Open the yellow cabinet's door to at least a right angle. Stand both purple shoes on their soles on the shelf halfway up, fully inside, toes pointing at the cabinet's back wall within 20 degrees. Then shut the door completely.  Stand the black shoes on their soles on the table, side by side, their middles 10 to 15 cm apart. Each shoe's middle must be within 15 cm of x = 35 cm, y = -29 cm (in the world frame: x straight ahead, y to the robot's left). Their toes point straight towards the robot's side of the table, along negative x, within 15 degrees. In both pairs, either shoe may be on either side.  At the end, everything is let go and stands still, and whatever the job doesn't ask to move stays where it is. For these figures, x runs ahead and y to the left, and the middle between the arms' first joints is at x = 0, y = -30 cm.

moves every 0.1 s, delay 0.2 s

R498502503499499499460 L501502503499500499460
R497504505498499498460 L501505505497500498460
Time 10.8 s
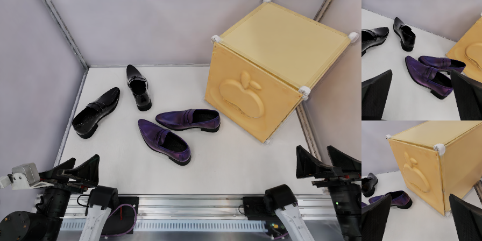C559 R578622304496484599598520507081 L427634303505500600591459495081

R492510513496497494469 L503511513493501495469
R488514519493496491500 L505516518490501493495
R482520528490493487500 L508523528485501490500
R478522533489491485500 L510528533482500488500
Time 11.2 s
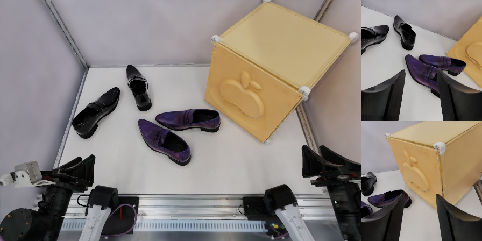C559 R577625306495487599598517507044 L428637305506504600590457496044

R482516527492492488500 L508520526486500490500
R481514526493491488500 L510519526486498489500
R480511525495490488500 L511518526486497489500
R482508523496491489500 L510516524488497490500
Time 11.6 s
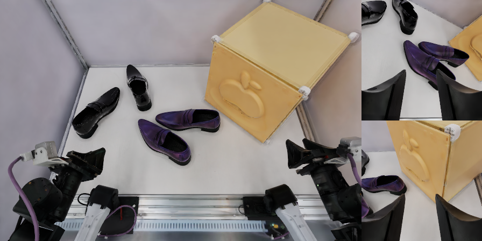C559 R572634315488503599599506512044 L431646313509522597587450504044

R480513526495490488500 L515518528487497490500
R479512526495489487500 L519517528487498489500
R481509522496491489500 L518512525490497490500
R480510522496490489500 L519515527489494492500
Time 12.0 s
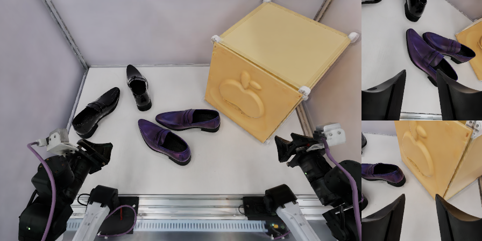C559 R567641322478516596597495523044 L436655321511542590583446515044

R483509522497492490500 L514516530489487494500
R490508523498496491500 L511515530490485494500
R489508522497494491500 L520514531489487495500
R485507520497492492500 L525512531490486495500
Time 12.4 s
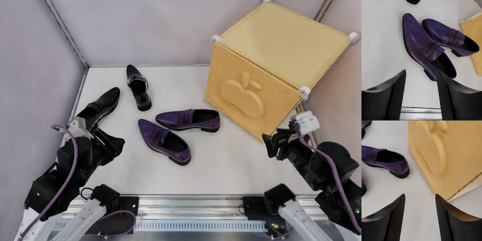C559 R561646328472527592594487532044 L442663327508557582581448528044

R486505517499492494500 L524506528493488495500
R488502513501493496500 L528504526494487497500
R491499509502495498500 L528498525495485499500
R493496508503496498500 L530496523496486500500
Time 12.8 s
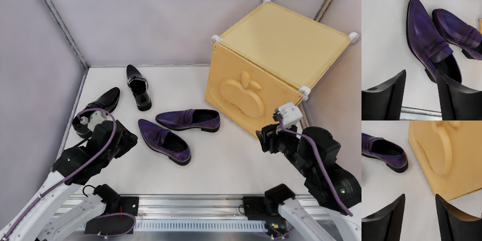C559 R558650332469534589591482538044 L449672333500570571580457542044

R495495507503497499500 L532500521496486504500
R496495506503498500500 L530504516496485507500
R497494504503498501500 L530501513497486508500
R497493503503499501500 L532496512500486509500
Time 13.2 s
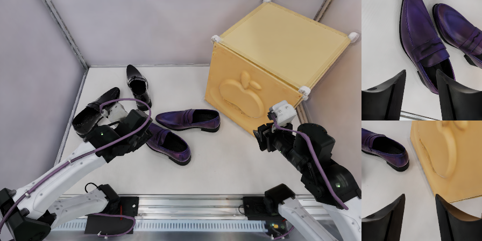C559 R557651333468536588589481541044 L462676339491578562578467553044

R497493503503499501500 L531495511502486511500
R498493503503500501500 L533494509503487513500
R499493504503500501500 L519492506504490510500
R498493504503500501500 L517492504506491512500
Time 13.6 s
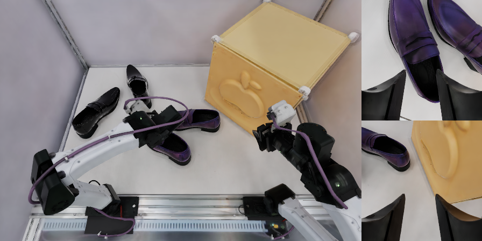C559 R557651333467536587589481541044 L476679342478579557576477561044

R498493503503500501500 L516490502507492513500
R498493503504499501500 L524488503507493514500
R499492503504500501500 L522495504507494515500
R499492504504500501500 L510498502506494515500
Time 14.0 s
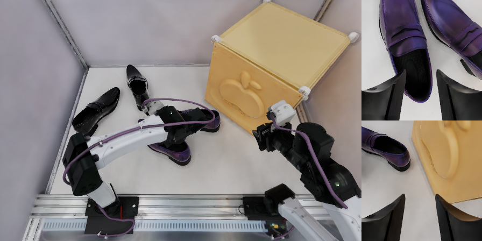C559 R557651333467536587589481542044 L489681344467575557574483565044

R499492503504500501500 L502496502506495515500
R499493503504500501500 L497491502506497512500
R499493503504500501500 L495491502506498510500
R499493503504500501500 L492492502505499509500
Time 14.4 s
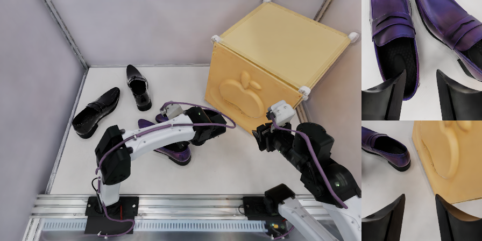C559 R557651333467536587589481542044 L493685344457571556572490568044

R499493504504500501500 L492493503505500508500
R499493503504500501500 L494495504504500508500
R500493503503500501500 L495493503504500507500
R500494502 L493494503503500507500
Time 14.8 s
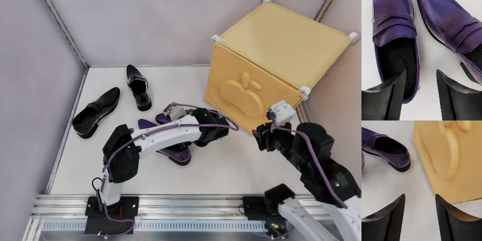C559 R557651333467535587589481542044 L493687345454569556572491569044

R500495502 L492494503503500506500
R499495502 L491492503503501505500
R499495502 L492491503503501505500
R499495502 L492491503503501505500
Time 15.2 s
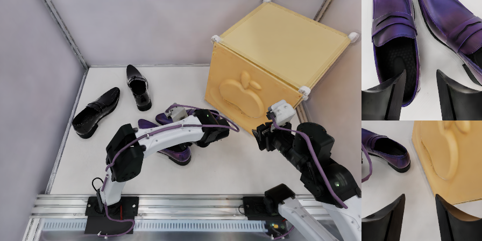C559 R557650333467535588589480542044 L493688345453569555571493570044

R499495502 L492491503503501505500
R499495502 L492491503503501505500
R499495502 L492491503503501505500
R500496501 L492492502503500505500
R500496501 L493493501502500504500
R500496501 L495494500
R500496501 L498496500
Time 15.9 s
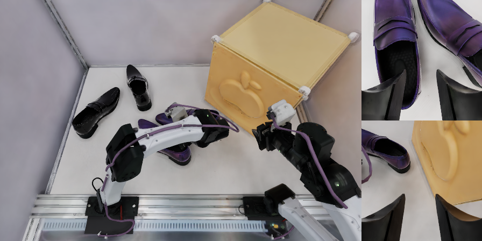C559 R557650334467535588589480542044 L491687346450566557572494569044

R500496501 L499496500
R500496501 L499497500
R500496501 L499497500
R500496501 L499497500
R500496501 L500497500
R500496501 L500497500
R500496501 L500497500
R500497501 L500497500
R500497501 L500497500
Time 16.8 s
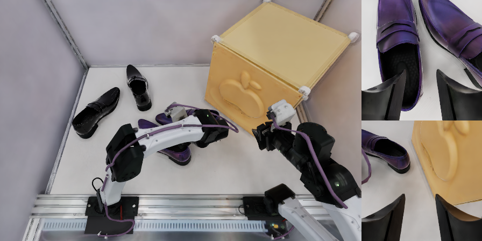C559 R556650334466534588589480542044 L491687346450565557572495569044

R500498500 L501497500
L501497500
L501497500
L501501502
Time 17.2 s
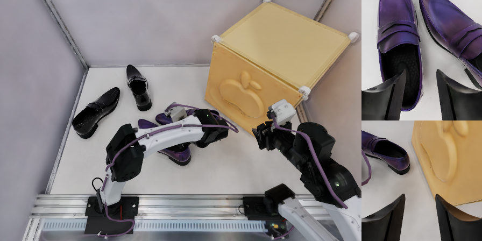C559 R556649334466533588589480542044 L491687346450565557572495569044

L501505504
L499511506
L497517509
L494525510
L493529512
L494530512
L496530511
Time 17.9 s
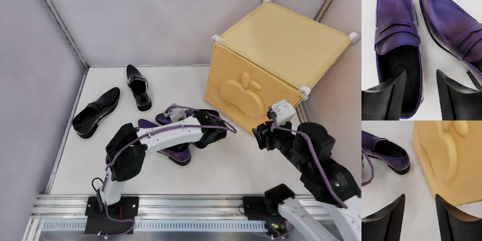C559 R556649334466533588589480542044 L489692347449564557572496570044

L497527510
L498523509
L499517508
L500513507
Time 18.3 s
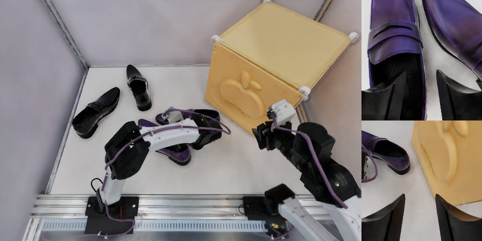C559 R556649334466533588589480542044 L487701349449565557572495570044

L500509505500501499460
L499507504500501500460
L498506502500500500469
L498506502500500500494
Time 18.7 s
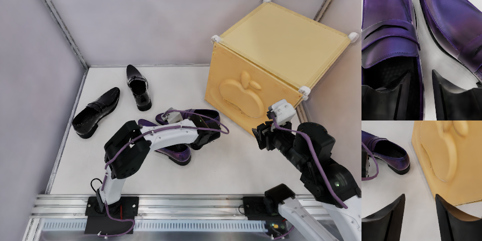C559 R556649334466533588589480542044 L487702350450565557572494569006

L497506502499500501495
L497506502499500501495
R498500502500499500500 L492492502502501502495
R496501503499498499500 L486478502504502504495
R496500503 L486478502504502504495
R490501507497495497500 L478470497504502504495
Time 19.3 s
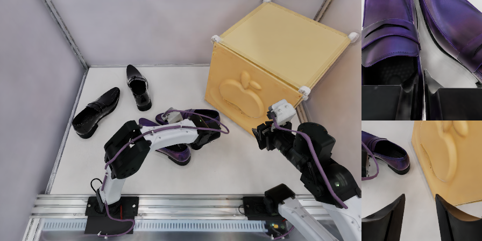C559 R556649334466533588589480542044 L487702350450565557572494569006

R485501510496492496500 L471463492503502505495
R477504514494487494500 L463454486503502505495
R472507516493484493500 L460449483503502505495
R475507513494485494500 L464456485503502505495
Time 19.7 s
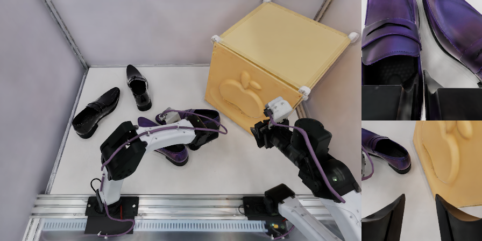C559 R553651337463540584585479548044 L482696348450565558572493569005

R475508512493484494500 L463458484503501505495
R475509511493484494500 L463460483503501506495
R476508510493485494500 L465463484503501506495
R476513509491483493500 L463460482502503506495
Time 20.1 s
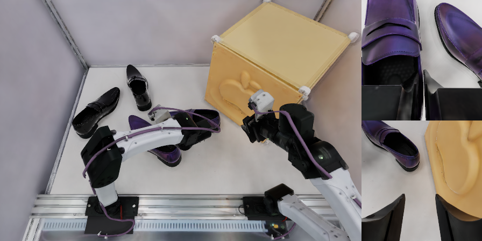C559 R546654342455549575577478560044 L475686343450565558571493570005

R475517508489482492500 L461459481502504506495
R479515505490484493500 L465464483502505506495
R477515505489482493500 L461464487502507506495
R475517506488480493500 L458465491502510506495
